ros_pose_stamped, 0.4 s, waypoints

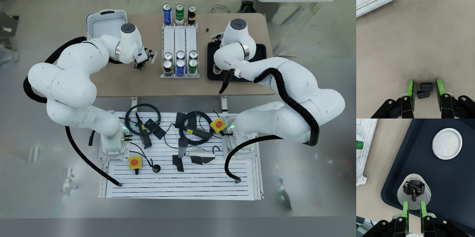R 348 -257 101, 0 0 -100, 40 -92 0, 19. L 398 228 15, -1 -1 -100, -96 30 0, 40. Camera -242 6 1151, 24 0 -97, -1 -100 0
right_pose: {position: {x: 0.3480, y: -0.2574, z: 0.1011}, orientation: {x: 0.979, y: 0.202, z: 0.001, w: 0.000}}
right_gripper: {position: 0.0192}
left_pose: {position: {x: 0.3978, y: 0.2279, z: 0.0146}, orientation: {x: 0.594, y: -0.805, z: 0.001, w: 0.004}}
left_gripper: {position: 0.0397}

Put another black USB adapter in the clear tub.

right_pose: {position: {x: 0.3947, y: -0.2483, z: 0.1176}, orientation: {x: 0.988, y: 0.154, z: 0.000, w: -0.002}}
right_gripper: {position: 0.0194}
left_pose: {position: {x: 0.3970, y: 0.2285, z: 0.0154}, orientation: {x: 0.594, y: -0.805, z: 0.001, w: 0.003}}
left_gripper: {position: 0.0000}
